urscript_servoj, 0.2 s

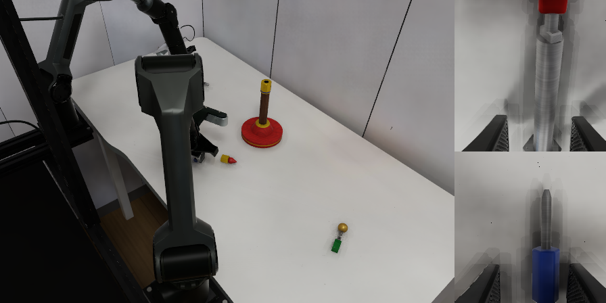R joints 59 121 -66 -25 30 58, 234 21 18, 26 10 -96, 36 -93 0, 34. L joints 14 129 -85 -23 48 -86, 432 352 19, 13 -29 -95, 91 42 -1, 31. Camera -134 -582 702, 45 57 -69, 78 -62 0
servoj([1.0329, 2.1153, -1.1512, -0.4295, 0.5226, 1.0103]) # right
rq_move(168) # right
servoj([0.2363, 2.2589, -1.4797, -0.4033, 0.8434, -1.5016]) # left
rq_move(176) # left

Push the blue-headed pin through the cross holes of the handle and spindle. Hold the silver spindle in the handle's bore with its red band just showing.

servoj([1.0253, 2.1175, -1.1371, -0.4305, 0.5238, 1.0115]) # right
rq_move(169) # right
servoj([0.2267, 2.2636, -1.4716, -0.4045, 0.8183, -1.4823]) # left
rq_move(178) # left
